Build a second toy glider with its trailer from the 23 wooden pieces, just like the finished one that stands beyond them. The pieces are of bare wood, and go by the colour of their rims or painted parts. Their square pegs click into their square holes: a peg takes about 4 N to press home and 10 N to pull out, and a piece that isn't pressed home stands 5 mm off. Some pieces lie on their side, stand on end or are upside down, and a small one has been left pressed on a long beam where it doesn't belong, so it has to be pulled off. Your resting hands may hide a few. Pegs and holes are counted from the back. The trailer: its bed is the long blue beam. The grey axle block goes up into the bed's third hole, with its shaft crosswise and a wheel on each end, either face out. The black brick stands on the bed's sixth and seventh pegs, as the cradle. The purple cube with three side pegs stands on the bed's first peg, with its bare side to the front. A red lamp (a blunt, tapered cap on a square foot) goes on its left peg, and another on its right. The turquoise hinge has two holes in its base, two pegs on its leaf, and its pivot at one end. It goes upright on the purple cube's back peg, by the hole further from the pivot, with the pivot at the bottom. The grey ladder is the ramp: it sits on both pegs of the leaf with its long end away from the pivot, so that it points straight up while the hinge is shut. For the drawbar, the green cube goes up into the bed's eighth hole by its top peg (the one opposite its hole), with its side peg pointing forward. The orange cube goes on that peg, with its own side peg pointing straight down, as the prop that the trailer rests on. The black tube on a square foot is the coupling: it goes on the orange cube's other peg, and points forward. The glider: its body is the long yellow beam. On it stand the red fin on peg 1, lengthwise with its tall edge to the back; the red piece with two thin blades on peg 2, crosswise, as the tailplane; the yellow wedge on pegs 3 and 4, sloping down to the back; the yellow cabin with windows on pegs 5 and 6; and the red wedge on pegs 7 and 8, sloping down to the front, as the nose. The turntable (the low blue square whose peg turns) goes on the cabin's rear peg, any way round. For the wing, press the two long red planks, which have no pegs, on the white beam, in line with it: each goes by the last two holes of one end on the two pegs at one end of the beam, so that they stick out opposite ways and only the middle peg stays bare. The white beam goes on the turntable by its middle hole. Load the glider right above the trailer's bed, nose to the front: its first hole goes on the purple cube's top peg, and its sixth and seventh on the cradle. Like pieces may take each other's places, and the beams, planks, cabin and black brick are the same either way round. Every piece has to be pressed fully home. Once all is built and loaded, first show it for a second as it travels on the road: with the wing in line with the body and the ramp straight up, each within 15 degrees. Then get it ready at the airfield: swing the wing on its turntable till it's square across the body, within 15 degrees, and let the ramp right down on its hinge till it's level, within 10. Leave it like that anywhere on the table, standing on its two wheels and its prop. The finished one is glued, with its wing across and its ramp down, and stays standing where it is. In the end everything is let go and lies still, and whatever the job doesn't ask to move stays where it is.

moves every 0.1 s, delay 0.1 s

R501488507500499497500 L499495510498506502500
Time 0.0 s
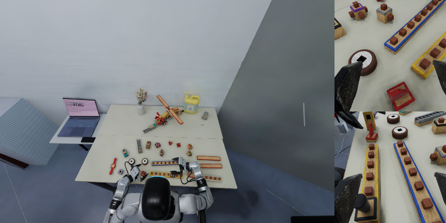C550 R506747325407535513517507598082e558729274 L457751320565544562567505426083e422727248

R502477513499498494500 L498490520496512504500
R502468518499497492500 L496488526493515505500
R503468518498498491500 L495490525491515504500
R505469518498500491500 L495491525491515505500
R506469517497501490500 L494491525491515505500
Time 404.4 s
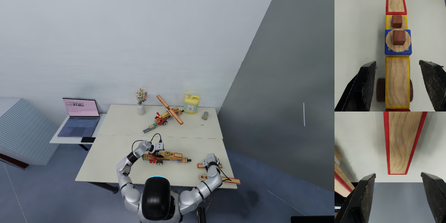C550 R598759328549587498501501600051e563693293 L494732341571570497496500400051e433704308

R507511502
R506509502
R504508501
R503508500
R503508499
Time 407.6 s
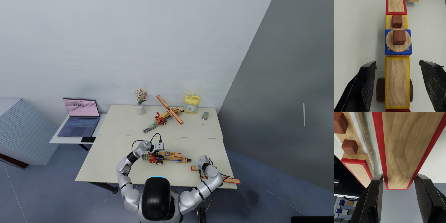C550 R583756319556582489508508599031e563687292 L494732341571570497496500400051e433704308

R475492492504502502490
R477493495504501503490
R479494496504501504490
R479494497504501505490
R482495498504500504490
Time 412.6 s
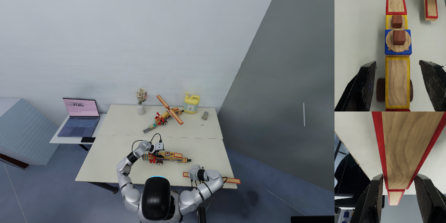C550 R570761308550586493512501599031e565691290 L494732341571570497496500400051e433704308

R498505497497500501490
R497507496497500501490
R497508496
R497508494497499501490
R497508493497498502490
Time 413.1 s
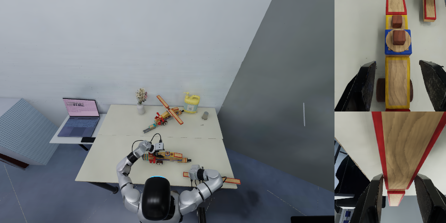C550 R570762308550586492513502599031e564692291 L494732341571570497496500400051e433704308

R497507494497499502490
R497508493496499502490
R500500500500500500490
hold
hold
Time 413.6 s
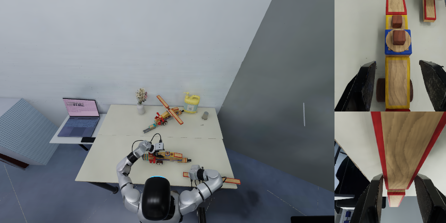C550 R570762308550586492513501599031e564692291 L494732341571570497496500400051e433704308

hold
R500501499500500500521
R500501499500500500521
R500501499500500500518
hold
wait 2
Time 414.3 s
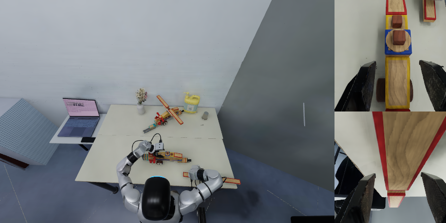C550 R570762308550586493513501599051e564691291 L494732341571570497496500400051e433704308

hold
R498492501
R495485502
R493478501
R493477499
R501472497494500502500
R508468496489501504500
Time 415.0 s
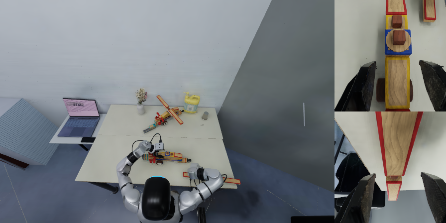C550 R567753309549587492513502599051e564687289 L494732341571570497496500400051e433704308

R514473494485500509500
R515482490482500512500
R515490491485501516500
R512494494488501518500
R509499496493501520500
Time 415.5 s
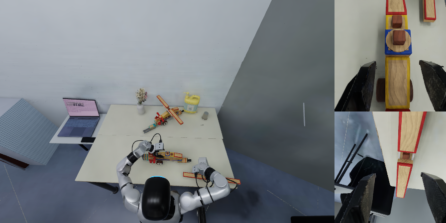C550 R573745305531591473514523596051e567680279 L494732341571570497496500400051e433704308

R506502497496502521500
R506505500501503522500
R505507502504503522500
R506509505509503521500
R506511508512503520500
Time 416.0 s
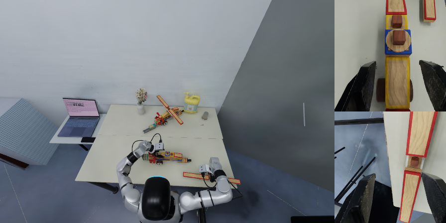C550 R577748303500596473511527596051e569681275 L494732341571570497496500400051e433704308

R508513509515503518500
R509512509516503516500
R506507509513502511500
R505506509511501507500
R505506507509501504500
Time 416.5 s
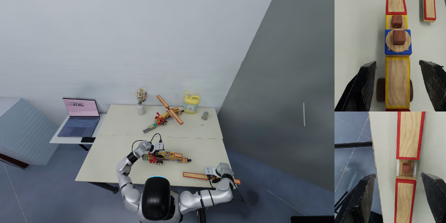C550 R579754305480598490510512599051e569684275 L494732341571570497496500400051e433704308

R506507505507501503500
R505506505507501503500
R505506504506501503500
R506505504506502503500
R506505504506502502500
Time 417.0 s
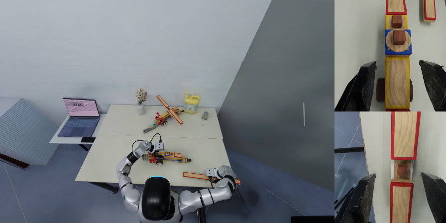C550 R581758305475597497510505599051e570687277 L494732341571570497496500400051e433704308

R505502504505501501500
R504500503503501500500
R503499502
R503499501
R503499500
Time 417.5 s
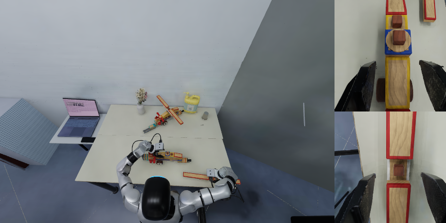C550 R581758306474597501511502599051e570689278 L494732341571570497496500400051e433704308

R503499500
R503499500
R503499500
hold
hold
hold
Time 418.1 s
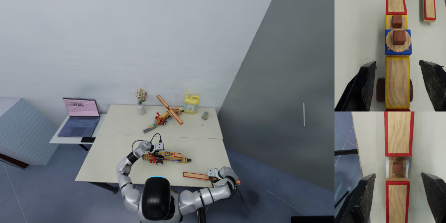C550 R582758306475597502512501599051e570689278 L494732341571570497496500400051e433704308

hold
R499507500
R499512500
R498515501
R498509503
R498507503
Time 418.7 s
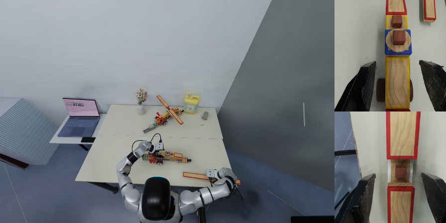C550 R582762306474597501512502599051e570691279 L494732341571570497496500400051e433704308

R499506502
R498508501
R499508501
R499506501
R499505501
